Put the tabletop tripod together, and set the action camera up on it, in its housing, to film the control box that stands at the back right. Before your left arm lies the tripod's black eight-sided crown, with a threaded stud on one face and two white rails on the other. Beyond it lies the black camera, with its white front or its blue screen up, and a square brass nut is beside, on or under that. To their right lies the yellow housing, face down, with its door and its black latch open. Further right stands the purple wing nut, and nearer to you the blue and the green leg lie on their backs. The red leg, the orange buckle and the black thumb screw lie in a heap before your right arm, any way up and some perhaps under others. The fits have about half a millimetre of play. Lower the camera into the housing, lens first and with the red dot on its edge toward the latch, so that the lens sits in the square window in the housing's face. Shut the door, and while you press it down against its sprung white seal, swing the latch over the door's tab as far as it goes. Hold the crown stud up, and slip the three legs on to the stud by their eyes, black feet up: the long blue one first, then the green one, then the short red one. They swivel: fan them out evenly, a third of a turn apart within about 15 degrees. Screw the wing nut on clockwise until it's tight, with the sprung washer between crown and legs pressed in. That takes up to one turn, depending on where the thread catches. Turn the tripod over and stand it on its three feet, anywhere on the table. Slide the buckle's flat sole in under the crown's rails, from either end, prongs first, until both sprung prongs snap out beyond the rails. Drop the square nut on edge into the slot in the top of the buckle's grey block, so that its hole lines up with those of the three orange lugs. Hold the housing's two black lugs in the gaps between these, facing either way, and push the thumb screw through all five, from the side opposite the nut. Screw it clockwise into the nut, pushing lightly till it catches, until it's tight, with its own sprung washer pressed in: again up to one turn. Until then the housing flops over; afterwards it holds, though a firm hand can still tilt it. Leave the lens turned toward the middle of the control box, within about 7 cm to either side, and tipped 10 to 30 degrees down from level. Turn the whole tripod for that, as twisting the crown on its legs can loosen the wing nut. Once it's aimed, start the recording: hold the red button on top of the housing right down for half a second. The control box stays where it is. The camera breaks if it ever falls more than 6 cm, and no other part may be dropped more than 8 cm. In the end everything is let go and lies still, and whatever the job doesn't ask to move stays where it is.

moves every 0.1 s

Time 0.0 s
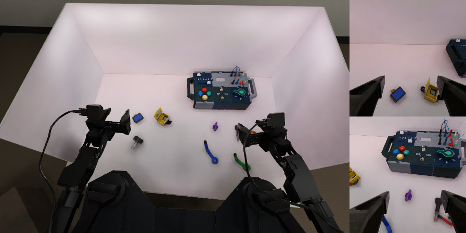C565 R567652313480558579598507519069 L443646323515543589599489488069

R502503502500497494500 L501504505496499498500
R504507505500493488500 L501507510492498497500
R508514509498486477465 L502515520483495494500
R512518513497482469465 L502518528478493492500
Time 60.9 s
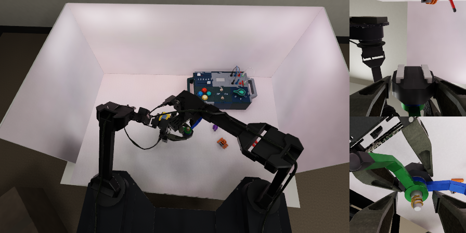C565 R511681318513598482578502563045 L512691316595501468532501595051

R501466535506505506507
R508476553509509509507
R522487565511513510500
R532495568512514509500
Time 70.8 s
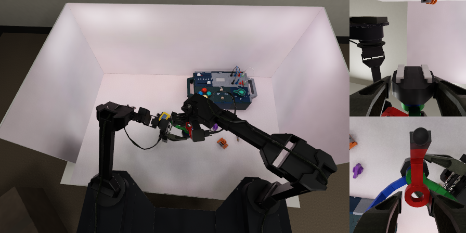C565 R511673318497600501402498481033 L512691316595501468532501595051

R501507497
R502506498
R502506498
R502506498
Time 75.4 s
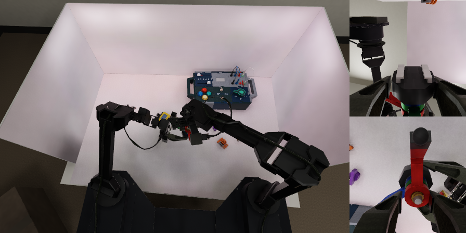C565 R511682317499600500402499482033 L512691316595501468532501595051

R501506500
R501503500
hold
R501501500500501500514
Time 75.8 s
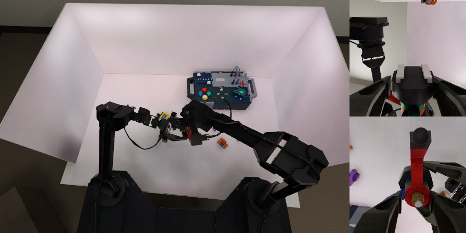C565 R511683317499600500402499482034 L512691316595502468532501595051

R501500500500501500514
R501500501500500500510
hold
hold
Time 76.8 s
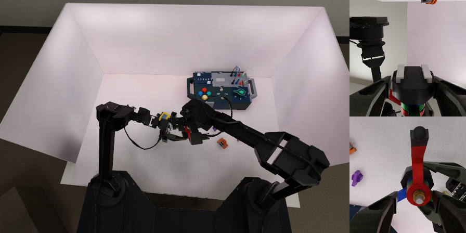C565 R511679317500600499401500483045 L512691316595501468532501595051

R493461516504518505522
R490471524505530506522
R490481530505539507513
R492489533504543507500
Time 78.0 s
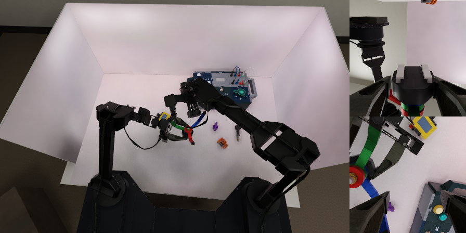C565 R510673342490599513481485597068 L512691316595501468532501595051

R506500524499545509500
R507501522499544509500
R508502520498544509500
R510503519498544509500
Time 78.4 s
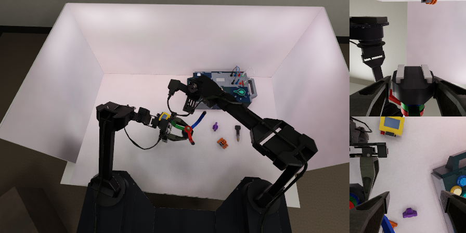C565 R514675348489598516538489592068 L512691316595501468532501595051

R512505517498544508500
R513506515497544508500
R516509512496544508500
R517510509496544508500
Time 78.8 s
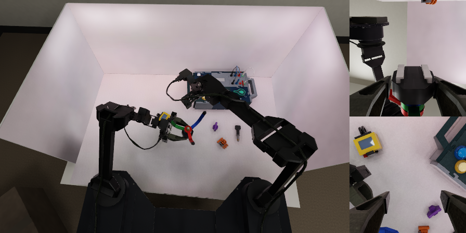C565 R519678352489598518582499557068 L512691316595501468532501595051

R518512507496544507500
R518512506495544507500
R519513504495544507500
R521514503495544506500
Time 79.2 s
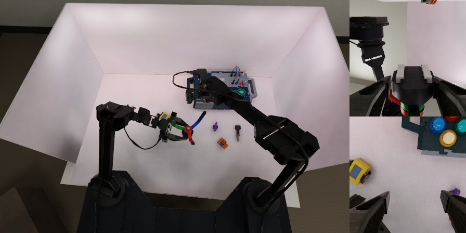C565 R526684352491598516600509503068 L512691316595501468532501595051

R522516501495544506500
R522516499495543505500
R523517497495543505500
R523517496495544504500
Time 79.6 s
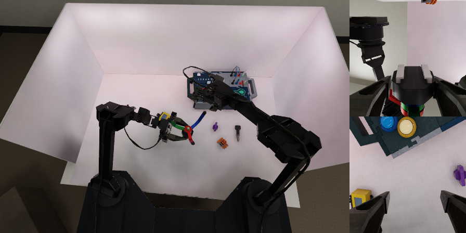C565 R533691350493599513585513448068 L512691316595501468532501595051

R524517493495544504500
R524518491495544503500
R524518489496544503500
R526518488495544502500
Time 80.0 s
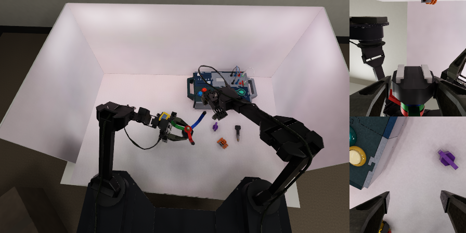C565 R541699346495600508542509410068 L512691316595501468532501595051

R526519486495544501500
R526518483495544500500
R524523481495539499500
R522528481495534498500
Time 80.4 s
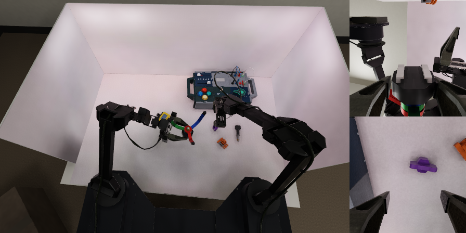C565 R549707339498600502490502401068 L512691316595501468532501595051

R516528487497521498500
R510526492498510499500
R505516497499504500500
R503507499
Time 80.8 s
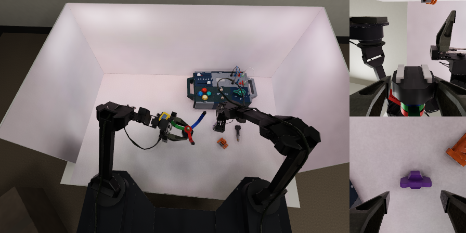C565 R552714336499600500477500403068 L512691316595501468532501595051

R502502500
R502501500
R502501500
R502501500
hold
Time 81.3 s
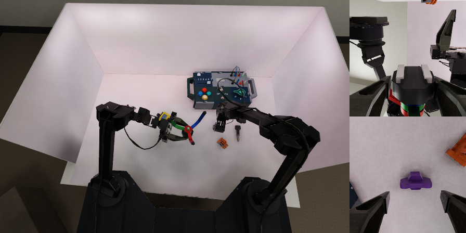C565 R552715336499600500476500403068 L512691316595501468532501595051

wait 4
R501505499
R501510499
R501516499
R500516500
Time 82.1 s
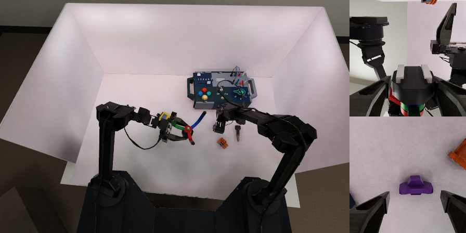C565 R553719336499600500475500403068 L512691316595501468532501595051

R500515500
R501512500
R501511500
R500506500
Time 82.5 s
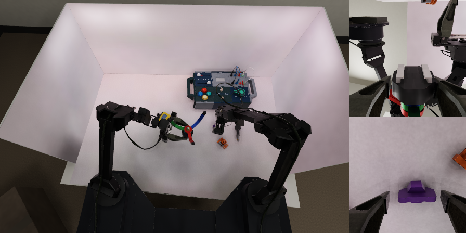C565 R553723336499600500475500403068 L512691316595501468532501595051

R500506500
R500507500
R500508501
R500507501
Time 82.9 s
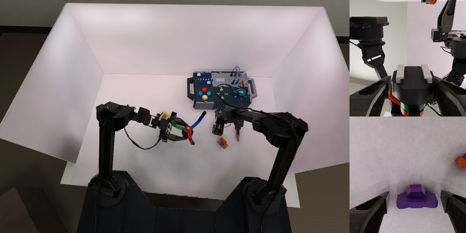C565 R553725335499600500475499403068 L512691316595501468532501595051

R500504501
hold
hold
hold
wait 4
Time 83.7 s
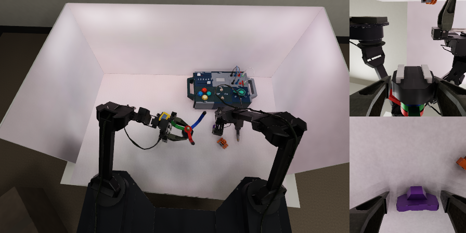C565 R553726335499600500475500403068 L512691316595501468532501595051

R499499501500500500470
R499499501500500500470
R499499501500500500482
R499499501501500500491
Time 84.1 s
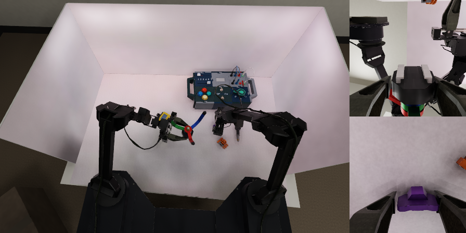C565 R553726335499600500475500403048 L512691316595501468532501595051

R499499501501500500491
R499500501500500500491
R499493500
R499486500
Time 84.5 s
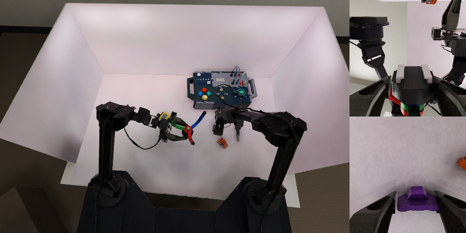C565 R553726335500600499475499403048 L512691316595501468532501595051

R494473507502492501490
R489463514505484502490
R481460522507470502490
R474462526509460502490
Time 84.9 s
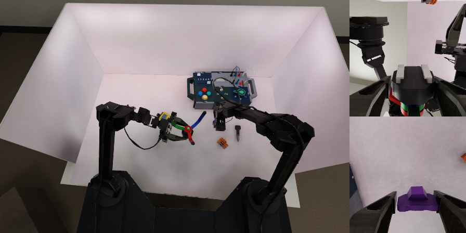C565 R550716340499600502501502400048 L512691316595501468532501595051

R470465525509455502490
R471465523509454501490
R472466520509454500490
R471466519509454499490
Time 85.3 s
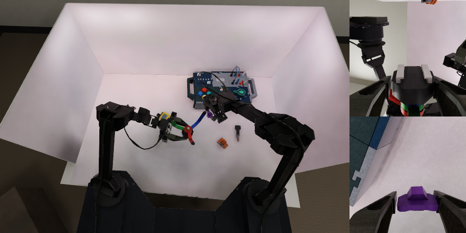C565 R542707347496600509556509418048 L512691316595501468532501595051

R471466517509454499490
R471466515509453498490
R472466513509454498490
R472466511509454498490
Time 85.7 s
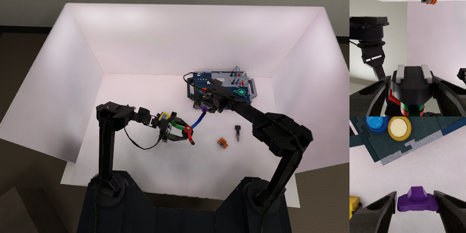C565 R533699352493599512593511465048 L512691316595501468532501595051

R473465509509454497490
R473467507509454497490
R474467505509454497490
R474467503509454497490
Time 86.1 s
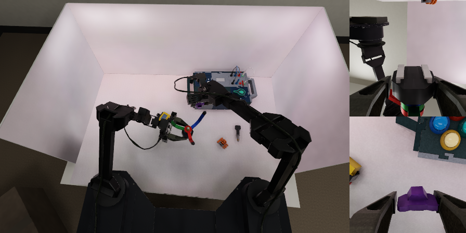C565 R526691354492599515597505524048 L512691316595501468532501595051

R475467501509454496490
R476468499509454496490
R477469497508454496490
R478470495508454496490
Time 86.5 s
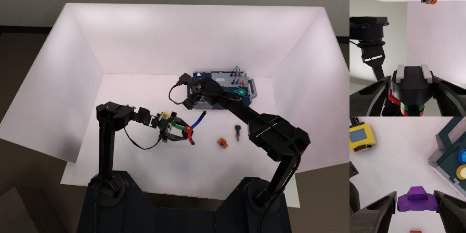C565 R519685353490598515567495574048 L512691316595501468532501595051

R479471493508454496490
R479470491508454496490
R480472488507454496490
R482473487506454496490
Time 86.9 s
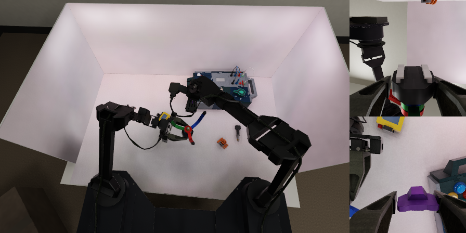C565 R514680349490598515513487598048 L512691316595501468532501595051

R484474485506454496490
R486475483506455496490
R487476481505455496490
R488479479504454495490
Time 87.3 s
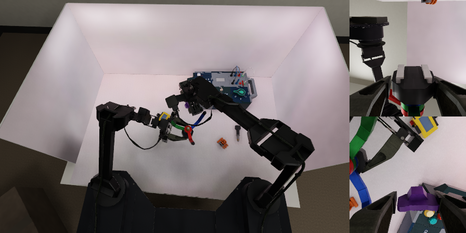C565 R510675343491599512455485588048 L512691316595501468532501595051

R491480478503454495490
R492481476503454496490
R495482474502454496490
R497486471501454496490
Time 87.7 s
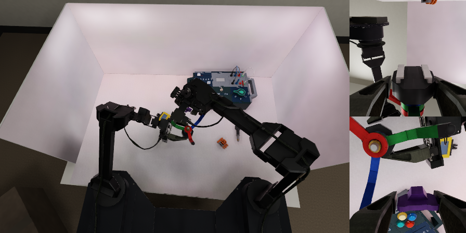C565 R508671336492599509412489546048 L512691316595501468532501595051

R500489469500454495490
R501489468500453496490
R504491467498454496490
R507492465497454495490
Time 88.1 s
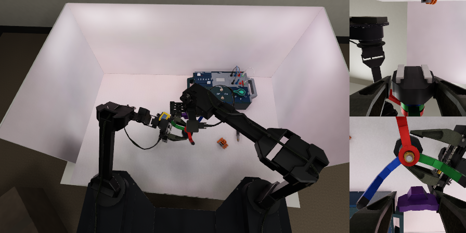C565 R509669326495600504401496489048 L512691316595501468532501595051

R508501468497461496490
R508508471497468497490
R506514482498482498490
R503516490499493500490
